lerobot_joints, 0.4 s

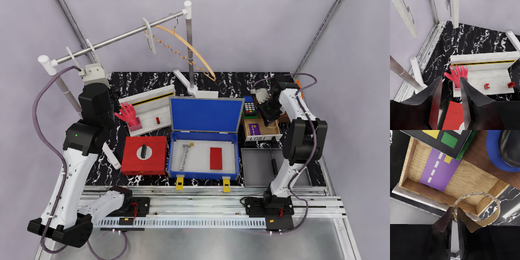R joints -4 108 89 -61 -6 -35, 363 -328 97, 17 8 -98, 53 -85 2, 5. L joints -17 57 78 -38 -33 -8, 294 315 381, 92 30 -25, 30 -95 -3, 24. Camera -171 12 947, 50 0 -86, 0 -100 0
{"right_j1.pos": -3.8, "right_j2.pos": 108.0, "right_j3.pos": 88.7, "right_j4.pos": -61.2, "right_j5.pos": -6.2, "right_j6.pos": -35.4, "right_grip.pos": 6, "left_j1.pos": -16.5, "left_j2.pos": 57.4, "left_j3.pos": 77.9, "left_j4.pos": -38.3, "left_j5.pos": -32.7, "left_j6.pos": -7.7, "left_grip.pos": 28}

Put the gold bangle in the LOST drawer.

{"right_j1.pos": -3.5, "right_j2.pos": 109.0, "right_j3.pos": 87.6, "right_j4.pos": -60.7, "right_j5.pos": -6.2, "right_j6.pos": -36.2, "right_grip.pos": 0, "left_j1.pos": -16.5, "left_j2.pos": 57.4, "left_j3.pos": 77.9, "left_j4.pos": -38.3, "left_j5.pos": -32.7, "left_j6.pos": -7.7, "left_grip.pos": 28}
